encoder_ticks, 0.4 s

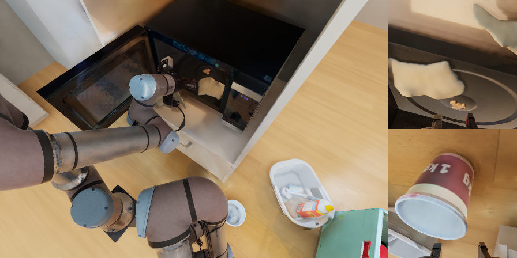R joints 141 -21 141 -230 -138 44, 276 -60 99, 73 -28 -62, 14 95 -26, 42. L joints 78 -86 131 -187 -81 -21, 601 352 490, 81 -1 -59, -14 97 -20, 29. Camera 152 7 1094, 38 28 -88, 59 -81 0
3655,1805,3651,-573,482,2549,42,2939,1067,3535,-81,1128,1811,29

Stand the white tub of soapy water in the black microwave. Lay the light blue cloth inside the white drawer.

3579,1877,3594,-661,513,2449,42,2963,1171,3477,-130,1108,1826,28
